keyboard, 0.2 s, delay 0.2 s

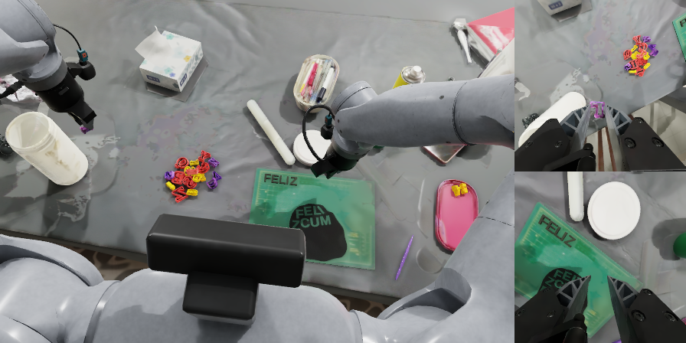R 178 785 365, -1 100 2, 86 0 50, 25. L -358 655 414, 1 100 -1, 77 -2 -63, 21. Camera 864, 0 90 43, 100 0 0

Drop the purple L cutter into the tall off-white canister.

R> a55 f3 q3 x1 L> a44 f2 q5 x3
